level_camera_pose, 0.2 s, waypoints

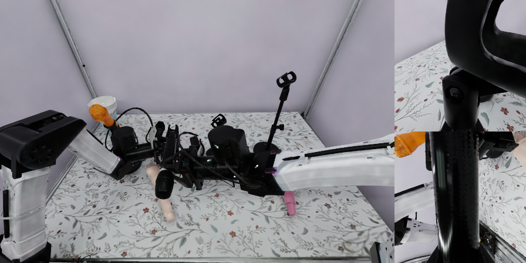R -85 378 300, -93 29 23, 29 96 -4, 35. L -88 472 489, 92 9 38, 38 -1 -92, 16. Camera 579, -1 64 77, 100 1 0
R479594325407529523529596496035 L478618372592509538538499408016

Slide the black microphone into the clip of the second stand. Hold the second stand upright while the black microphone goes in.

R479596327408532523532595497000 L478618372592509538538499408000
